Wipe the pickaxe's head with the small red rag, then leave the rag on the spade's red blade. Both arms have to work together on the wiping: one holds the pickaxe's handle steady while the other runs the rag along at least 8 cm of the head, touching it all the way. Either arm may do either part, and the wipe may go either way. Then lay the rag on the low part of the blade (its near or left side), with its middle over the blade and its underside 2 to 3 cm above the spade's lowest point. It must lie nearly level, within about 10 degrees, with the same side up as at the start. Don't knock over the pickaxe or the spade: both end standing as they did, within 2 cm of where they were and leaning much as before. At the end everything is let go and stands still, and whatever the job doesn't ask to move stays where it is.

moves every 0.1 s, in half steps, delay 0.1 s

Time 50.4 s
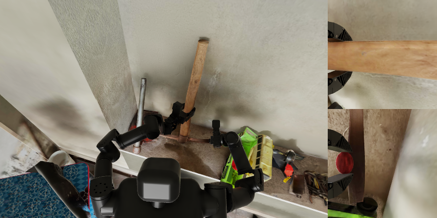C557 R600828399521593529598481491042e612765312 L548760430561529574578493438048e434754353

R496514500e518480499
R500510500
R500508498
R500508496
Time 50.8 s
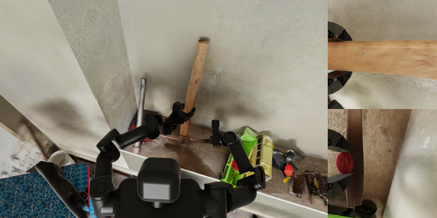C557 R599829400520593530598481492042e614763313 L548760430561529574578493438048e434754353

R498508496
R498508496
R498506496
R498506496
R498508496
R498508496
R498506496
R498506496
R498506496
R498508496
R498508496
R490510496
R480514495
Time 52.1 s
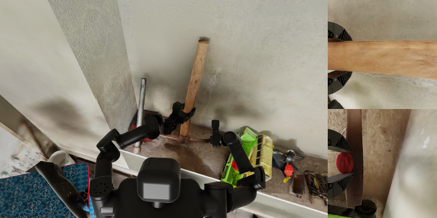C557 R599829400521593530598481492042e614763313 L548760430561529574578493438048e434754353

R470516497500498502490
R460516496
R454516494496498506490
R452516494496498506490e492504508
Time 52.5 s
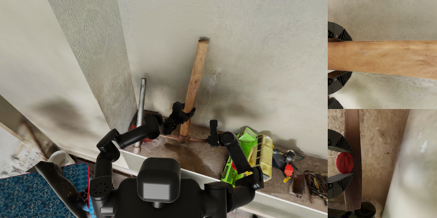C557 R597830401522593531598480490042e612764313 L548760430561529574578493438048e434754353

R452518496498496506490e494502508
R456516494498496504490
R452516494496496506490
R448516494496496506490
